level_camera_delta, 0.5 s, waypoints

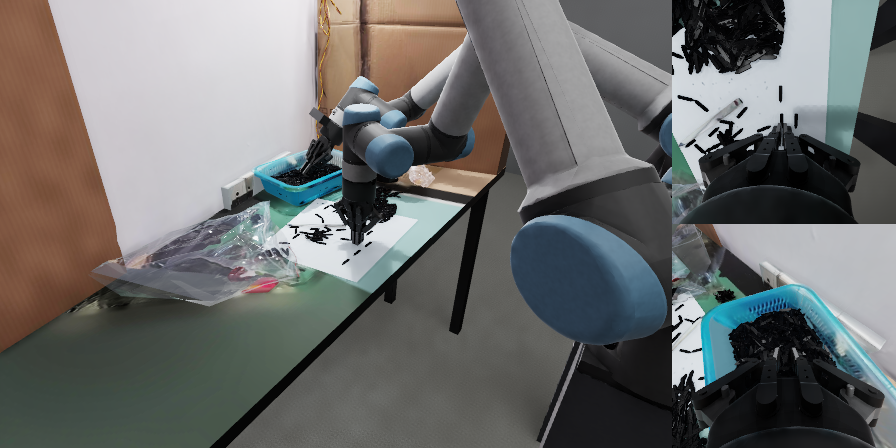R -85 490 1166, -60 77 -23, -36 1 93, 19. L 49 525 844, -1 100 0, 79 1 -61, 2. Camera 549, 0 50 86, 100 0 0

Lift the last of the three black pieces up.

R500500500500500500501 L501496500500500499498
